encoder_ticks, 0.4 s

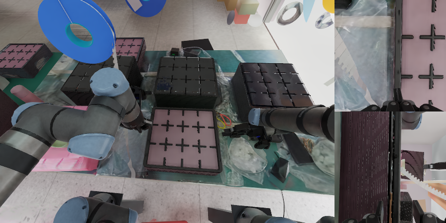R joints -95 -119 -119 -109 166 101, 384 -236 101, -16 99 -6, -4 5 100, 43. L joints -98 -65 -124 -76 91 -9, 311 159 239, 9 0 -100, 2 -100 0, 0. Camera 76 -1 764, 53 9 -84, 8 -100 -5
965,693,700,808,3933,3199,43,936,1306,640,1180,3081,1948,0

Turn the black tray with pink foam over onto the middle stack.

962,691,693,820,3941,3220,44,936,1306,640,1180,3081,1948,0
